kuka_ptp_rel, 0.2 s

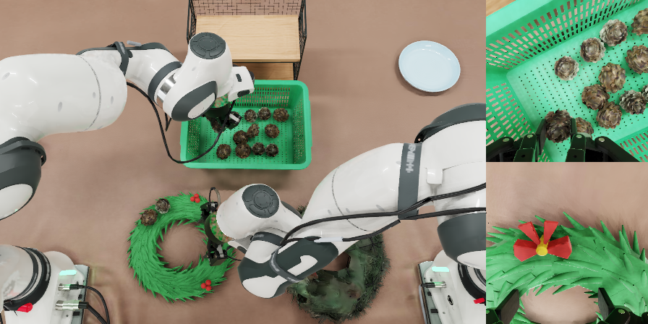R joints 68 34 14 -123 17 180 141, 92 125 32, -7 41 -91, -98 -19 -1, 89. L joints -61 23 12 -118 -5 141 -18, 396 85 88, 2 0 -100, -47 -88 -1, 31. Camera -83 5 1051, 36 1 -93, -1 -100 -2

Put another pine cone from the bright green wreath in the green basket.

L: PTP_REL {A1 0.02, A2 1.30, A3 -0.12, A4 0.10, A5 -0.30, A6 1.12, A7 0.08}
L: GRIP(0.1)
